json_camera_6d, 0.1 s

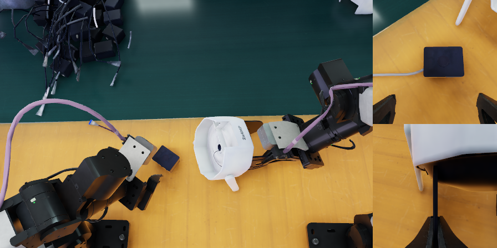R 165 71 612, -66 48 58, -23 -86 44, 3. L -91 96 645, 45 -17 88, 80 52 -31, 75. Camera 690, -11 -37 -92
{"right": {"position": [0.165, 0.071, 0.612], "rotation": [-0.717, -0.155, -0.679, -0.233, -0.865, 0.444], "gripper": 0.003}, "left": {"position": [-0.091, 0.096, 0.645], "rotation": [0.398, -0.839, -0.371, 0.799, 0.516, -0.309], "gripper": 0.075}}

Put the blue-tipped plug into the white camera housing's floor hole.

{"right": {"position": [0.156, 0.070, 0.610], "rotation": [-0.602, -0.187, -0.776, -0.229, -0.891, 0.392], "gripper": 0.000}, "left": {"position": [-0.086, 0.097, 0.655], "rotation": [0.385, -0.836, -0.392, 0.805, 0.511, -0.300], "gripper": 0.074}}
